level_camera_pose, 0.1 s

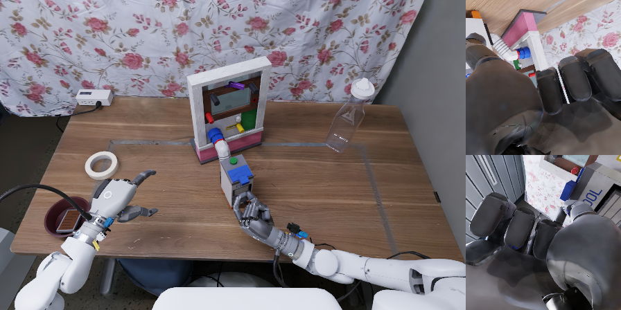R 52 790 436, -19 -22 96, 86 44 28, 0, tips -30 -163 225, -30 -167 226, -13 -144 135, 8 -147 132, 29 -154 129. L -223 762 417, 30 81 51, -10 -51 86, 91, tips -72 115 224, -75 225 222, -25 147 126, -5 153 128, 13 161 121. Camera 968, 1 81 59, 100 -2 0
R513698359481478596586544528000t500500500i500500500m500500500r500500500l500500500 L444691354530581551490449586091t500500500i500500500m500500500r500500500l500500500

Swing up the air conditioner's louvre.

R513700359479474594587540530000t499501501 L444691354530580551490449585094i500499500
